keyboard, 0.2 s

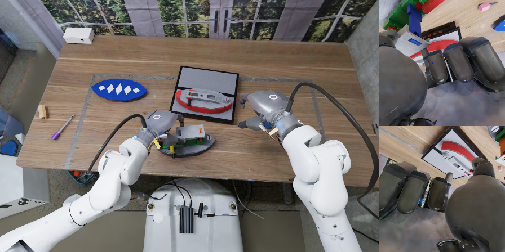R 156 604 316, -14 98 15, -22 12 -97, 42, tips -71 -138 228, -69 -192 229, -31 -144 132, -12 -150 119, 3 -158 114. L -42 703 300, 27 96 3, -12 0 99, 44, tips -72 138 223, -71 194 223, -29 146 128, -12 151 120, 5 160 111. Camera 855, -1 91 42, 100 2 0

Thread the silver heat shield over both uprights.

R> z2 L> f5 x44
